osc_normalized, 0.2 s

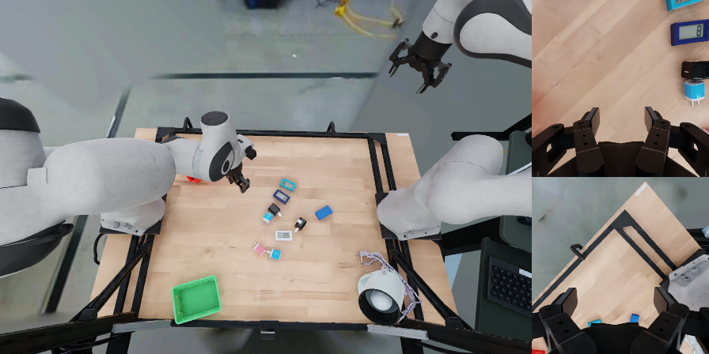R 296 -375 397, 0 0 -100, -70 -71 0, 85. L 87 125 98, -15 -10 -98, -65 -74 17, 52. Camera -258 30 930, 41 -1 -91, 2 -100 2

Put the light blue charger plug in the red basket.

[0.000, 0.000, 0.000, 0.000, 0.000, 0.000, -1.00, -0.127, -0.132, -0.005, 0.028, -0.039, 0.053, -0.23]
